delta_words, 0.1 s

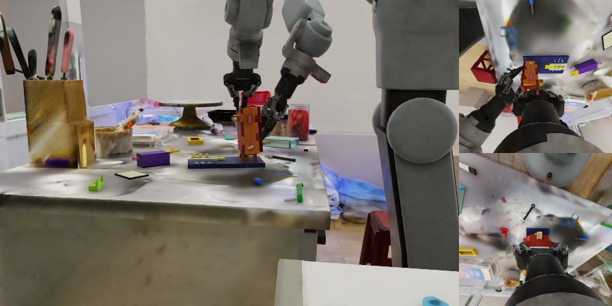R 80 160 1149, -48 88 -7, 14 -1 -99, 87. L 27 90 1142, -4 77 64, -100 1 -7, 9. Camera 236, 0 18 98, 100 0 0

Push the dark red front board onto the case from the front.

R left 3 up 4 away 3 cw 1 tipleft 1 close 41 L left 1 up 1 tipaway 0 close 9
